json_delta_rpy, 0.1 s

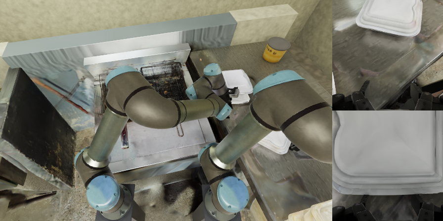R 289 -665 35, 4 6 -100, 83 -55 0, 69. L 451 -342 91, -20 -46 -87, -92 39 1, 69. Camera -150 -7 982, 57 2 -82, 1 -100 -1

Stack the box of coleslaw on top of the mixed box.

{"right": {"position": {"x": 4.5, "y": 3.5, "z": -0.5}, "rotation": {"roll": 1.2, "pitch": -0.7, "yaw": 1.2}}}
